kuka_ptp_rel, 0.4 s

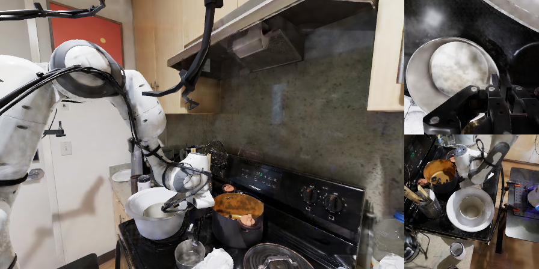R joints 5 21 -4 -132 -4 148 65, 502 5 23, -8 -4 -100, 87 48 -9, 5. Camera 145 -452 518, 64 75 -12, 76 -65 0

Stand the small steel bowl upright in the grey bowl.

PTP_REL {A1 0.43, A2 -3.41, A3 0.04, A4 -0.39, A5 -0.09, A6 -3.05, A7 0.39}
GRIP(0.4)
